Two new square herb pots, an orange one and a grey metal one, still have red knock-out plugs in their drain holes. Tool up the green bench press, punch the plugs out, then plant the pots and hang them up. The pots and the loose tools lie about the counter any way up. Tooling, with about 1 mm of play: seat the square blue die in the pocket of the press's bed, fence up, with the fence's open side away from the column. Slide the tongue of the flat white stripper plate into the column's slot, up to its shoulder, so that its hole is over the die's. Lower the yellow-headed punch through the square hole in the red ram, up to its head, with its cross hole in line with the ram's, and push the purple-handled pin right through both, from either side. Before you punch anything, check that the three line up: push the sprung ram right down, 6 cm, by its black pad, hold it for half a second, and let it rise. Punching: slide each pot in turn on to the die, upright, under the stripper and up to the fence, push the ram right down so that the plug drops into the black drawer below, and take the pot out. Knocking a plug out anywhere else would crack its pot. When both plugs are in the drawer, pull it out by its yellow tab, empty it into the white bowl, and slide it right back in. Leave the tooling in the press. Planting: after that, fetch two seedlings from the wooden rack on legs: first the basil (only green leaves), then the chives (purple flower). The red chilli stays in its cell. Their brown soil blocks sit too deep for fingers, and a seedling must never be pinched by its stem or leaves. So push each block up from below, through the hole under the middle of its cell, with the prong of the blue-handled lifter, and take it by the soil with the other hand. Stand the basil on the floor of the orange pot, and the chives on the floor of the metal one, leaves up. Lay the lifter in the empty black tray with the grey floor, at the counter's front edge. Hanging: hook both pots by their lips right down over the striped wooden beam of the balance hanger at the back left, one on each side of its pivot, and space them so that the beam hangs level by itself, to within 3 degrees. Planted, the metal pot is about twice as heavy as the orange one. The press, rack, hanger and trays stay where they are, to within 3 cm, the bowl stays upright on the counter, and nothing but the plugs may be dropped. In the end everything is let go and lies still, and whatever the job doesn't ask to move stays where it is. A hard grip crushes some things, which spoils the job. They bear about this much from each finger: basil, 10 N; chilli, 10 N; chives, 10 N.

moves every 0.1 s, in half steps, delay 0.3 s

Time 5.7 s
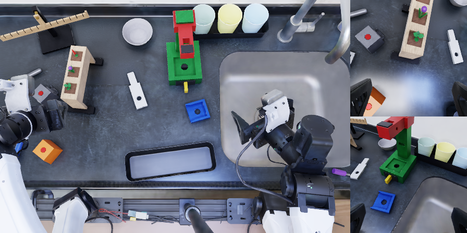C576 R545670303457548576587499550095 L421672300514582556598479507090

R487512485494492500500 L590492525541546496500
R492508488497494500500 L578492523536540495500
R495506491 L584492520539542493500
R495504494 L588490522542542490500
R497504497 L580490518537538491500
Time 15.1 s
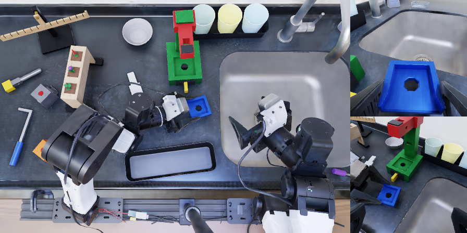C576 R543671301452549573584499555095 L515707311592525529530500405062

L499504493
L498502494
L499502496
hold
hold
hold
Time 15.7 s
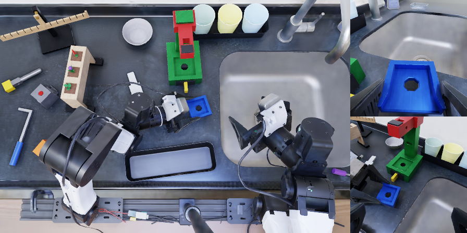C576 R543671301452549573584499555095 L515706311593525528529500404062

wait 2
L495490515502482499490
L488482532503466497490
L483474544503450497490
L484462551505442496490
L482462553503436497490
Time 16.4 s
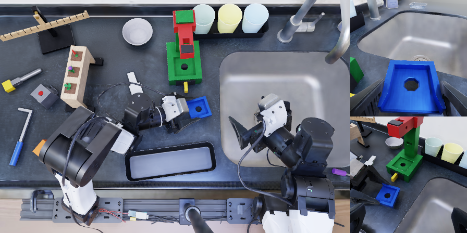C576 R543671301452549573584499555095 L514707310592526529531499405062

L476470552500434500490
L473472555500430500490
L471474555497428500490
L469472556497426500490
L468464557500426497490
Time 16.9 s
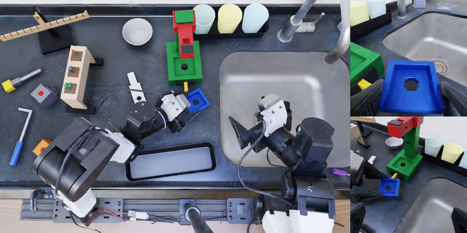C576 R543671301452549573584499555095 L513703316578528556558499419062

L469476559502426499490
L472486559503426500490
L471492555503426500490
L468502552503426500490
L466514546501426502490
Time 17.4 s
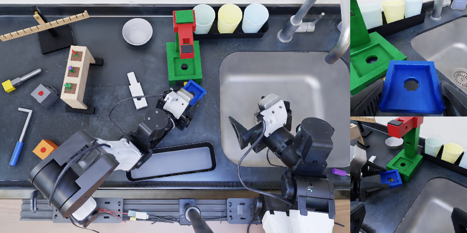C576 R543671301452549573584499555095 L510701321557531576580500440062

L464522541498426504490
L467518539500428503490
L471514536503430503490
L479514537503438503490
L486516536503446503490
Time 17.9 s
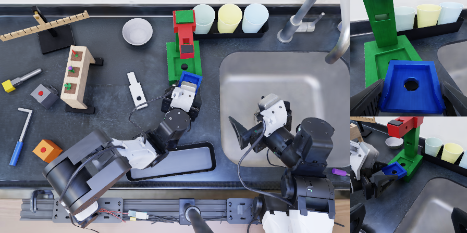C576 R543671301452549573584499555095 L509700327527530591596500471062

L483512536503458500490
L481512533503468500490
L478512530504476502490
L478510530504480502490
L481510524504482502490
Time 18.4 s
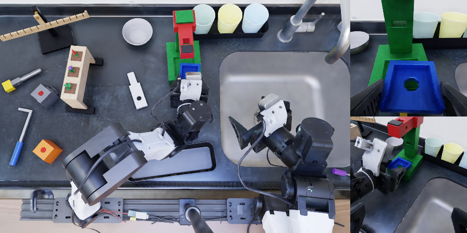C576 R543671301452549573584499555095 L509699334504528596600498496062

L480508526504482502490
L484506527504484502490
L484508530506484500490
L482508531506484500490
L485510526504486502490
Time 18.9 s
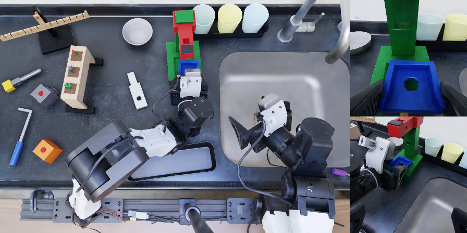C576 R543671301452549573584499555095 L509700337502528596600498499062

L491504521506488500490
L493502517506488500490
L495502515506488500490
L495502515506488500490
L493504514506488500490
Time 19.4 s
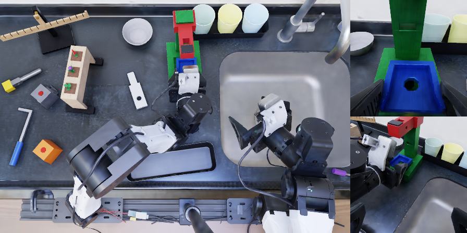C576 R543671301452549573584499555095 L507700339499528596600498502062

L491504511506490500490
L490498506503492500490
L491494505503494500490
L495492504
L498496501
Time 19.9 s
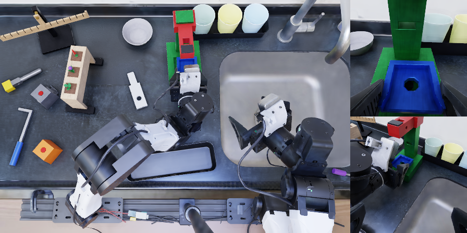C576 R543671301452549573584499555095 L507702340497527596600498504062

hold
hold
hold
L499504498
L499506498498500501490
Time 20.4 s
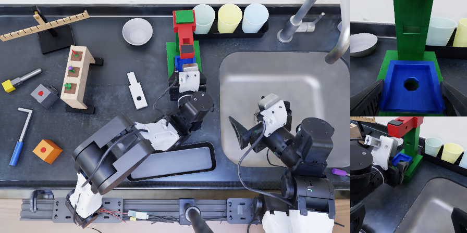C576 R543671301452549573584499555095 L506701341494526596600498507062

L499506498
L499506498
L499508498
L500508500
L498508501
L498508501
L498506501
L500506503
L501506502
L501504502
L503502503
hold
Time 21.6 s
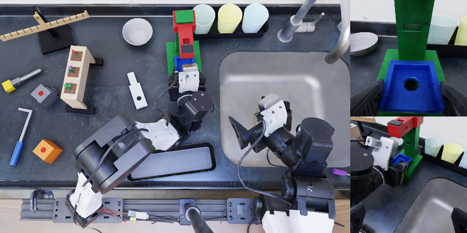C576 R543671301452549573584499555095 L506702341494526596600499507062

L503500503
L500502503
hold
L501504502
L503504503
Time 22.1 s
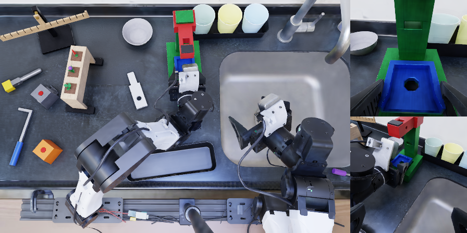C576 R543671301452549573584499555095 L506702341494526596600499507062

L504504502
L503504503
L504502502
L504504502
L504504502
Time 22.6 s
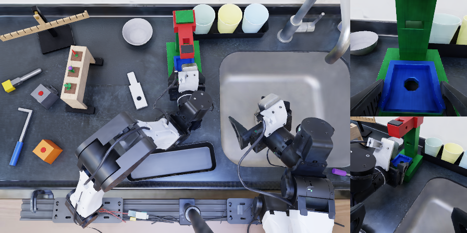C576 R543671301452549573584499555095 L506703342493526596600498507062

L504504502
L503504503
L503504503
L504504502
L504504502
L506504500
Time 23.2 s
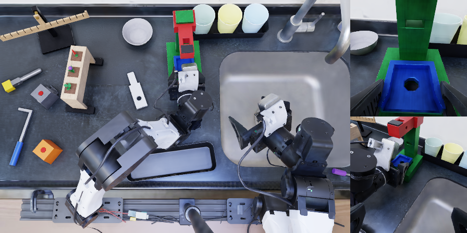C576 R543671301452549573584499555095 L505703342493526596600498508062

L506504500
L506504500
L504504502
L504504502
L504504502
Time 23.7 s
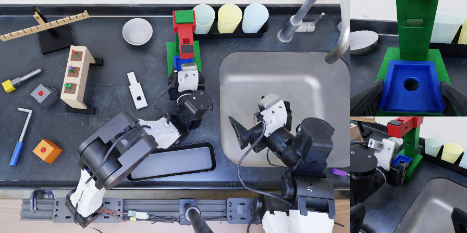C576 R543671301452549573584499555095 L505704343493526596600499508062

L503504500
L501504502
hold
L500504500
L500504500
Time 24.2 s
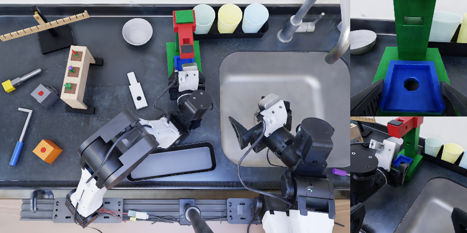C576 R543671301452549573584499555095 L506704343494526596600499507062

L500506500
L500506500
L500506500
L500506500
L500506500
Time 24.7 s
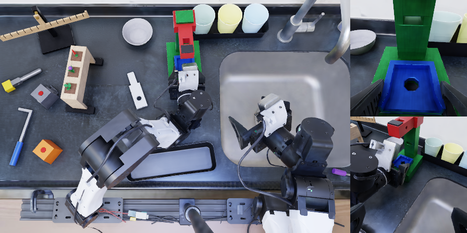C576 R543671301452549573584499555095 L506705343494526596600498507062

L500506500
L500504500
hold
hold
hold
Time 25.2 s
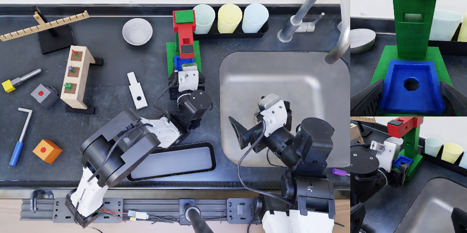C576 R543671301452549573584499555095 L506705343494526596600498507062

L502500499
L503498497
L503498497500500500530
L503498497500500500530
L502498499500500500526
hold
L499502496
L499502496
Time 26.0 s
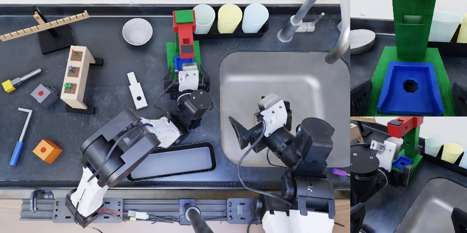C576 R543671301452549573584499555095 L506705344494526596600498507090

L497502497
L496504498
L496504498
L497502497
L497502497
L497502497
L496502498
L496502498
L496502498
L497502497
L497504497
L497502497
L496502498
L496502498
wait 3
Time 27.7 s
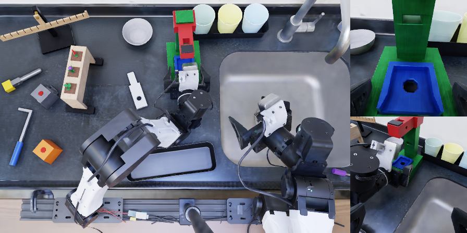C576 R543671301452549573584499555095 L506705343494526596600498507090

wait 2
L491498484498496501500
L484498469497494503500
L484494451497492503500
L493490437498494501500
L492486433495494497500
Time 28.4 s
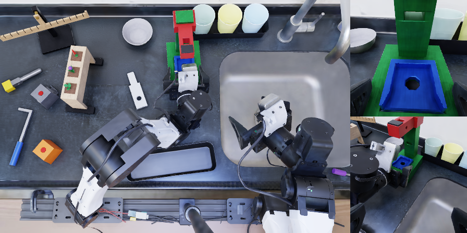C576 R543671301452549573584499555095 L504706342493527596600500508090

L482480436493490492500
L452470457490482485493
L430466474487474479493
L440480486490478482500
R498510528499512498487 L438486490487478482494
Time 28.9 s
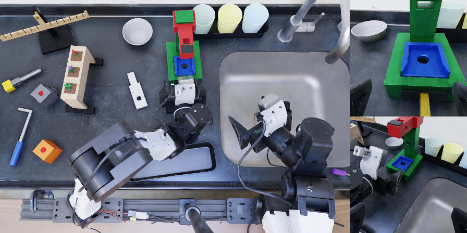C576 R543671301452549573584499555095 L502705332491531595600500510089

R496520556496522498488 L436496490484480485494
R497524566496526498493 L440492489484482485500
R489536570494530500487 L448478492487484479494
R477536565496530498488 L454474495487484476494
R460534561497526500494 L455470500487484476500
